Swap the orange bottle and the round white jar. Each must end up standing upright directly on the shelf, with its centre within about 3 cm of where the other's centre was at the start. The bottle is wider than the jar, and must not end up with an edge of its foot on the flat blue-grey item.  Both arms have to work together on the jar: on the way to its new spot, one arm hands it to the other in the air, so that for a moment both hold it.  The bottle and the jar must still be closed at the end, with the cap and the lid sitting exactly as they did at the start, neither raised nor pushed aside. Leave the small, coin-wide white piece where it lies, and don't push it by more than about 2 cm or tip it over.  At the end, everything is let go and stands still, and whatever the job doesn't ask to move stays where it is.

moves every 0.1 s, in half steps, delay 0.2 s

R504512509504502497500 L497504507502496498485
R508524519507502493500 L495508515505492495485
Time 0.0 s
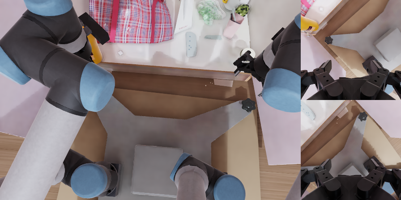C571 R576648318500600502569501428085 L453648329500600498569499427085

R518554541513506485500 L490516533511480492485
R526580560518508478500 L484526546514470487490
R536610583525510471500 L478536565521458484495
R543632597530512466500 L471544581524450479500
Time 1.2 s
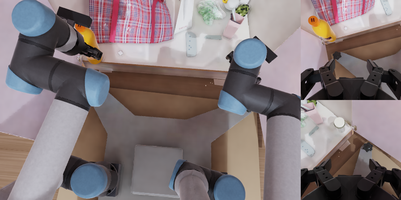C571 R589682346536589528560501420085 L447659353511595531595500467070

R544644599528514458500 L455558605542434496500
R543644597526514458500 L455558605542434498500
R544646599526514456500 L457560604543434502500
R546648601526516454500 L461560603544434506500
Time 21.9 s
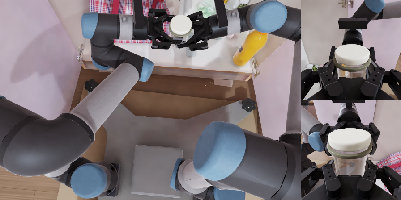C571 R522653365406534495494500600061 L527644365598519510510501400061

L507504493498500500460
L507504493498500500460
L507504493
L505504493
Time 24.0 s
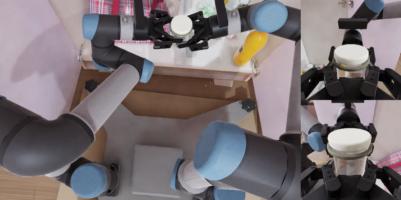C571 R523653365406535494494500600061 L527644365598519511511500401061

R498498498500500500524 L505504495
R498498498500500500524 L505504495
R498498498500500500518 L505504495
L503502495
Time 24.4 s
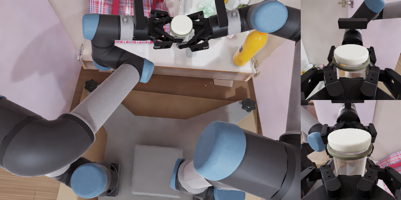C571 R523653365406535495494500600074 L527644365598519510510500401061

hold
hold
hold
hold
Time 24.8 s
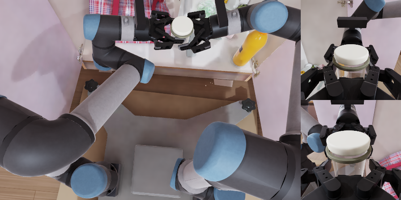C571 R522653365406535495494500600085 L528645365598519510510500400061

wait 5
L484498499
L467496498
L434496497
L401496495
L372516503500484500490
L351536511500470500490
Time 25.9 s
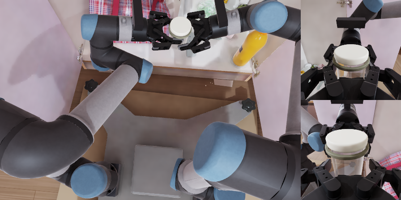C571 R522653365406535495494500600085 L525644364598519509509500400061

L352564523500452500490
L357588532500438500490
L365604541500428500490
L370614544500420500490
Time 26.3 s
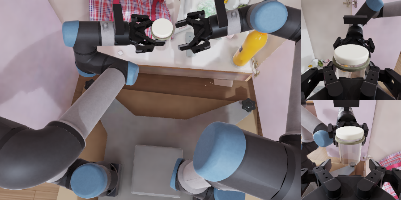C571 R522653365406535495494500600085 L508649365596519521521500402061

L372618545500418500490
L372620545500416498490
L372622545500416498490
L374622545500416498490
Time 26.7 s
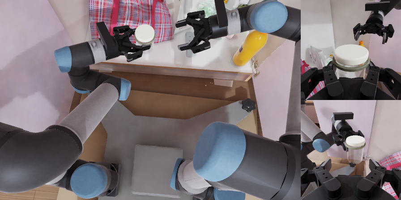C571 R522653365406535495494500600085 L494663370584520550551500414061

L376624543500418500490
L378624542500418500490
L379624540500418500490
L379626540500418500490
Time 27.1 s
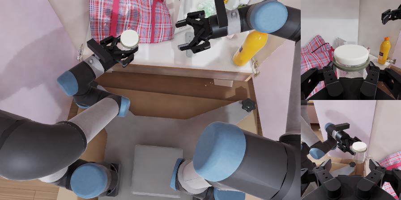C571 R522653365406535495494500600085 L479677375562519576577500437061

L381626537500418500490
L381626537500418500490
L381626536500418500490
L381624536500420500490
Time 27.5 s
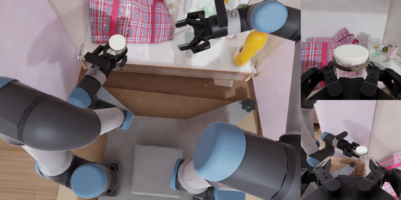C571 R522653365406535495494500600085 L466690380537519591593500462061

L381624539500420500490
L384624545500420500490
L387624557500422500490
L389624567500422500490
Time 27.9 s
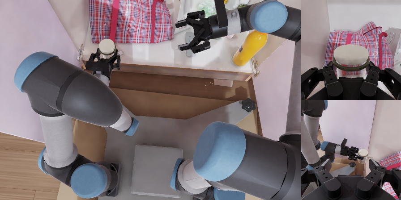C571 R522653365406535495494500600085 L452704385505519598600500495061

L391624580500424500490
L393624590500426500490
L398616595500432500490
L401608597500436500490
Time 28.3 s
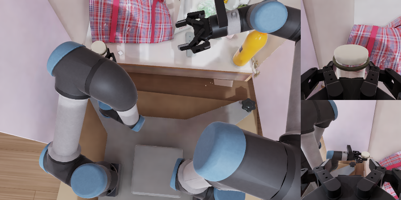C571 R522653365406535495494500600085 L438721395470519593595500530061

L414590582500448500490
L427572567500456500490
L448550545500470500490
L462532526500480500490
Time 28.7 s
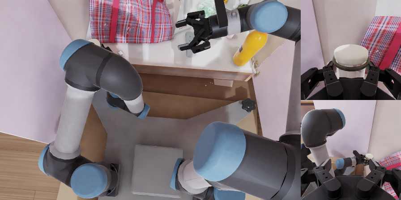C571 R522653365406535495494500600085 L428732406449519584585500552061

L474520513500488502490
L481512506498494502490
L484510501
L485508499
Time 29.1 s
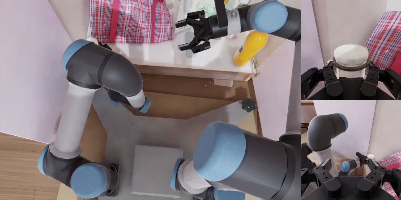C571 R522653365406535495494500600085 L425735409443519580581500558061

L487506498
L491504498
L496502499
hold
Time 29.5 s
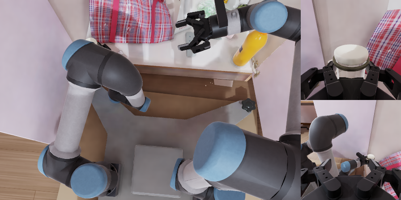C571 R522653365406535495494500600085 L423736409442519579581501559061

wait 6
L504506501
L504514501
L505524503
L505530503
L507534503
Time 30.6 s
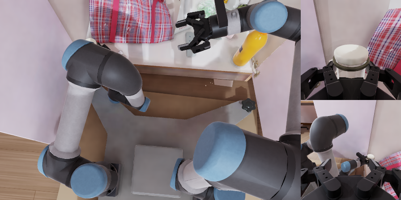C571 R522653365406535495494500600085 L423737409442519579581501559061

L507534503
L507528503
L507520503
L507512503
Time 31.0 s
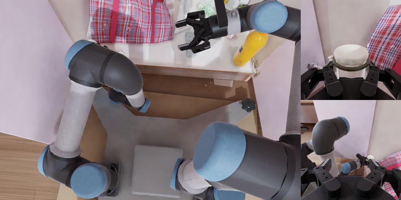C571 R522653365406535495494500600085 L423741409442519579580501559061

L506506501
L506504501
L506502501
L506500501
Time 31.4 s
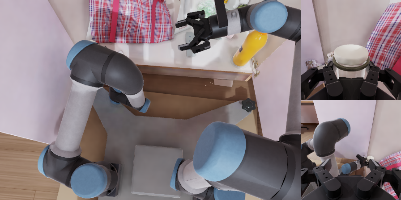C571 R522653365406535495494500600085 L423742409442519579580501559061

L504500501
hold
hold
hold
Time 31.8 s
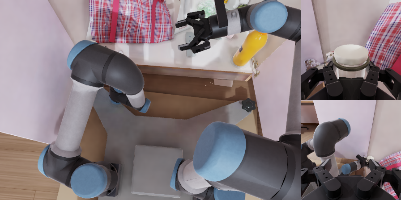C571 R522653365406535495494500600085 L424743409442519579581501559061

L500500500500500500520
L500500500500500500520
L500500500500500500520
L500500500500500500520
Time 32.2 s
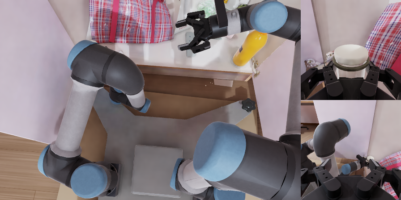C571 R522653365406535495494500600085 L424743410442519579581501559061

L500500500500500500518
hold
hold
hold
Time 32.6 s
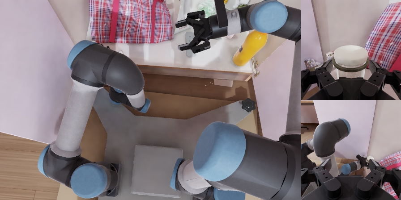C571 R522653365406535495494500600085 L424743410442519579581501559080

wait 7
L509496486
L519494474
L537486448
L551478429
L569454405495506493500
L582434388488512490500
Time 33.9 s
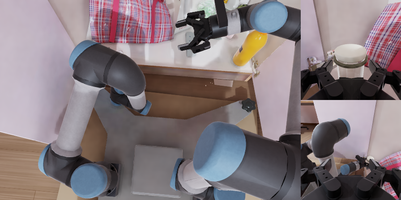C571 R522653365406535495494500600085 L427742406442519579581501559080

L584416386481518485505
L582404386477522484505
L567414403477522486505
L552430421479518488505
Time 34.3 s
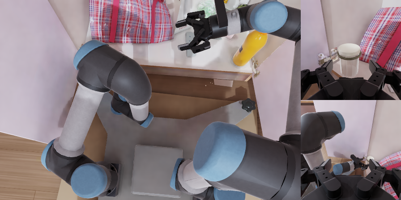C571 R522653365406535495494500600085 L435736395446525580583500556080

L534452444486514491500
L520472466491508494500
L510484480495504497500
L504492489
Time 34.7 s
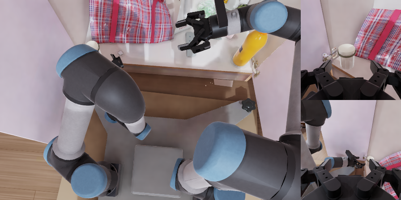C571 R522653365406535495494500600085 L443726385454535582588500548085

L501496494
L499496496
L500498498
hold
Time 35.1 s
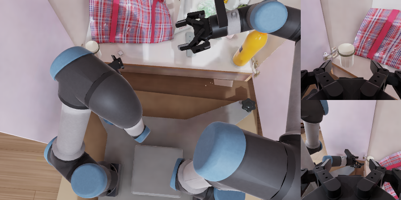C571 R522653365406535495494500600085 L443726384455536582588500548085

hold
hold
hold
hold
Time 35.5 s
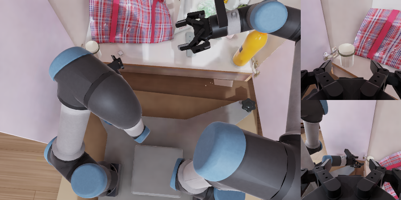C571 R522653365406535495494500600085 L443725383455536582588500548085

hold
hold
hold
hold
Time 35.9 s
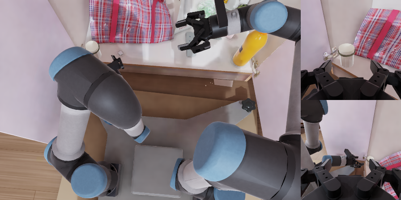C571 R522653365406535495494500600085 L443725383455536582588500548085

hold
hold
hold
hold
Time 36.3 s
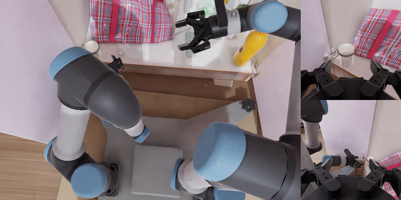C571 R522653365406535495494500600085 L443725383455536582588500548085

hold
hold
hold
hold
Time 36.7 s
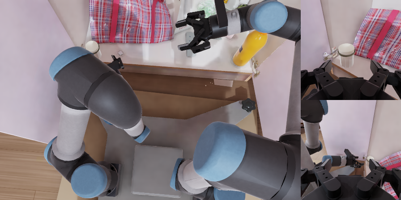C571 R522653365406535495494500600085 L443725383455536582588500548085

done
